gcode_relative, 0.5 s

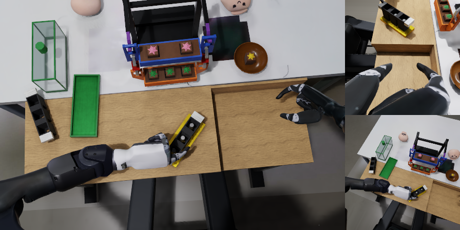R 426 -279 171, -5 74 -67, 100 5 -2, 40, tips -4 91 169, -5 149 186, -15 93 120, -33 96 122, -55 97 120. L 367 13 104, 67 -50 -55, -47 -86 21, 72, tips -2 95 161, -2 189 162, 8 104 106, 27 105 107, 46 109 109. Camera 223 20 1014, 23 -2 -97, -7 -100 0

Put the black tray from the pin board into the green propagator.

T1 G91 G1 X0.0 Y0.0 Z0.0 A0.0 B0.0 C0.0 S46.1
T2 G91 G1 X-2.2 Y-11.8 Z-9.3 A1.5 B-3.7 C-2.4 S78.8
